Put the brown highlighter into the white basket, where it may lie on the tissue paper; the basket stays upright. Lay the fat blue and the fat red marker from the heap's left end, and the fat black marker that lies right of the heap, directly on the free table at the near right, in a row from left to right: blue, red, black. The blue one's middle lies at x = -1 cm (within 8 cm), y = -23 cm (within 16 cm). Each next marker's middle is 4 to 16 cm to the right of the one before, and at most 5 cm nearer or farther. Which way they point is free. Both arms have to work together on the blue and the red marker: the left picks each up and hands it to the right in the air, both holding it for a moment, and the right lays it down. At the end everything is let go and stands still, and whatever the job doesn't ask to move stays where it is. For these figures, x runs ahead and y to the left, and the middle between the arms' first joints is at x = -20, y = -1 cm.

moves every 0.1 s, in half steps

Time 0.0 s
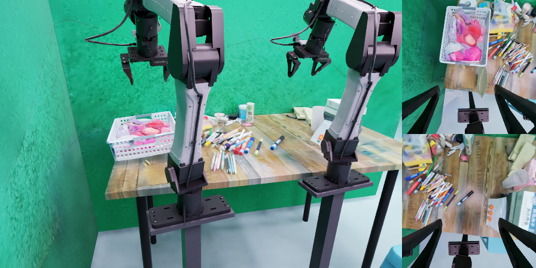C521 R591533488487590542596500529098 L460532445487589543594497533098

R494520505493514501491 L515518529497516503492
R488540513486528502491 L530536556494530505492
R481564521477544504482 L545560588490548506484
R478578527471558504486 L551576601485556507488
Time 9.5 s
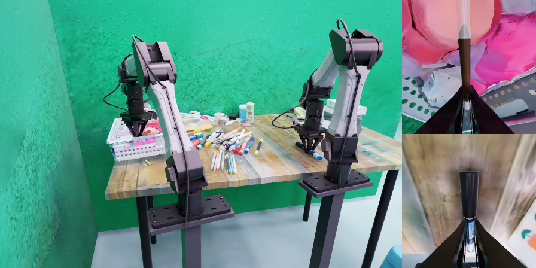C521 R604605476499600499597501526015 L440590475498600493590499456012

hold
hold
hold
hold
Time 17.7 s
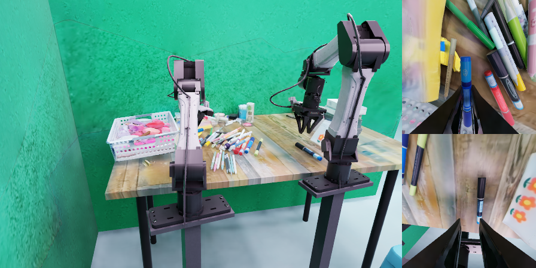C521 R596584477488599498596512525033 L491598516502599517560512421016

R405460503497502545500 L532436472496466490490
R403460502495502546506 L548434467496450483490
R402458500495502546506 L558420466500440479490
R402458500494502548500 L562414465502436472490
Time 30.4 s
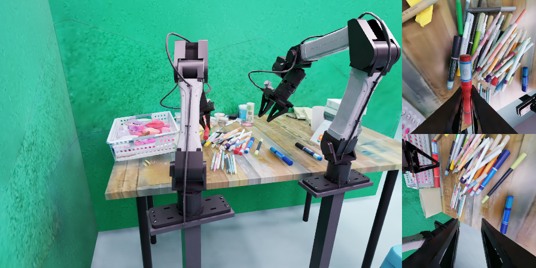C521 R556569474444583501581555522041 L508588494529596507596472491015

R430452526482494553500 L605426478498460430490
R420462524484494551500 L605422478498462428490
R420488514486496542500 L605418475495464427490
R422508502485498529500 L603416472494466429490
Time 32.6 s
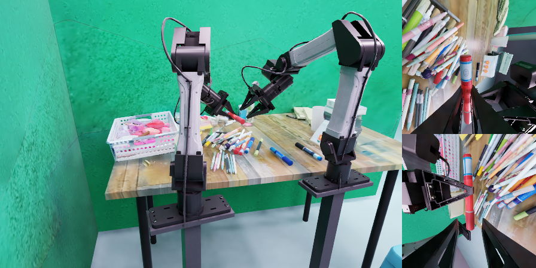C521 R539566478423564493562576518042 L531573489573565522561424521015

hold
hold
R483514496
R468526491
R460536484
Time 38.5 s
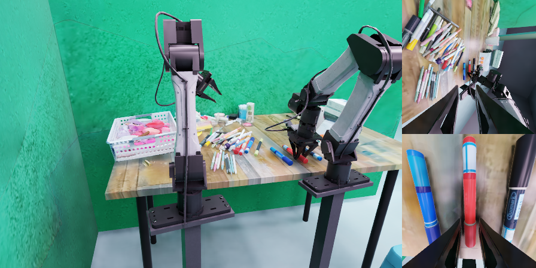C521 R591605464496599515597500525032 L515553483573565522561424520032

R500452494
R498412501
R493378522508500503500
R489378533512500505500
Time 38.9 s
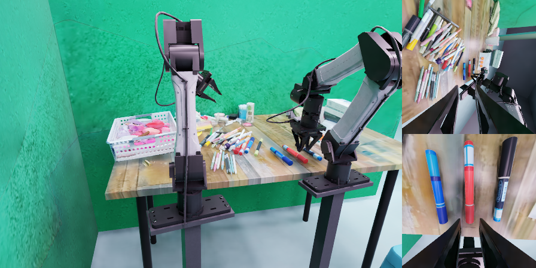C521 R591594461497599512597500525033 L515553483573565522561424520032

R491396529512500505500
R493434519508500503500
R493460514508500503500
R495476510505500503500
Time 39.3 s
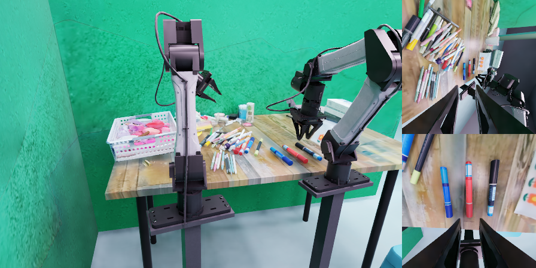C521 R591586463497599514597500525033 L515553483573565522561424520032

R495478510
R495478510
R495478510505500503500
R494484508
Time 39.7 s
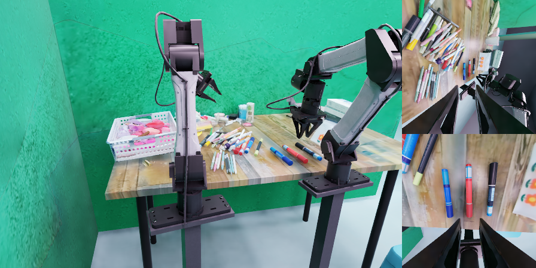C521 R591584464496599515597500525033 L515553483573565522561424520032

R495490504
R498494501
hold
hold
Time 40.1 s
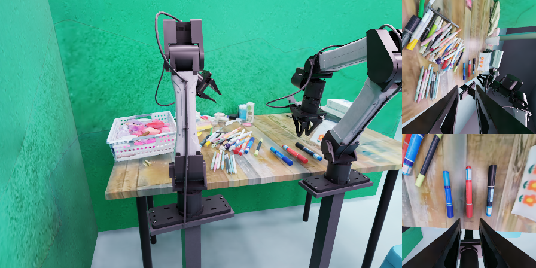C521 R591583464496599516597500525033 L515553483573565522561424520032

hold
hold
hold
hold
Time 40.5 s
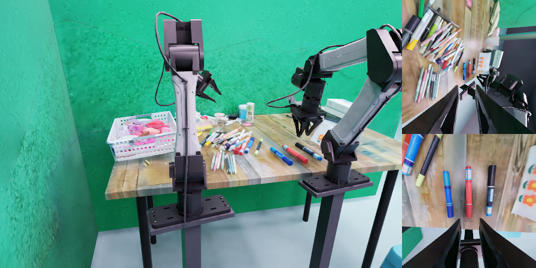C521 R591583464496599516597500525033 L515553483573565522561424520032

hold
hold
hold
hold
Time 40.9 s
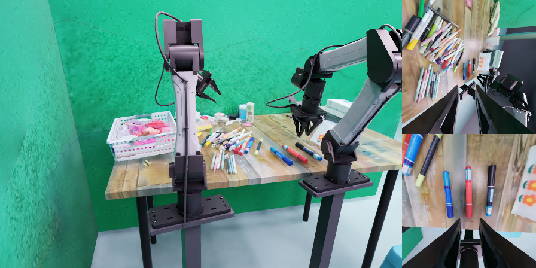C521 R591583464496599516597500525033 L515553483573565522561424520032

hold
hold
hold
hold
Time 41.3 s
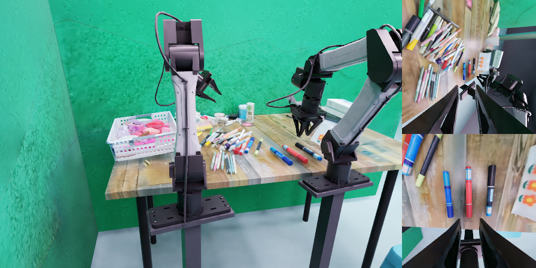C521 R591583464496599516597500525033 L515553483573565522561424520032

done
